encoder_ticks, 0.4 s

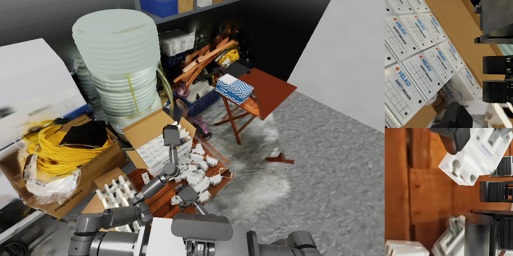R joints -105 114 -150 71 63 18 94, 328 104 39, -7 27 -96, -98 -21 1, 31, tips -60 -71 132, -71 -118 138, -38 -116 123, -6 -90 64. L joints -112 -114 133 -76 -86 -58 125, 655 200 304, 30 16 -94, 75 57 34, 28, tips -58 90 121, -59 121 117, -36 147 125, -11 105 33. Camera -44 32 1254, 64 2 -77, 7 -100 3
849,3341,344,2859,2769,2256,3115,31,-60,-71,132,-71,-118,138,-38,-116,123,-6,-90,64,770,749,3567,1178,1070,1389,3470,28,-58,90,121,-59,121,117,-36,147,125,-11,105,33

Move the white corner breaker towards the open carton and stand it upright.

845,3342,345,2856,2755,2256,3125,19,-59,-71,133,-70,-118,137,-38,-116,124,-6,-90,64,768,750,3565,1179,1071,1389,3469,30,-58,90,121,-59,121,117,-36,147,125,-11,105,33
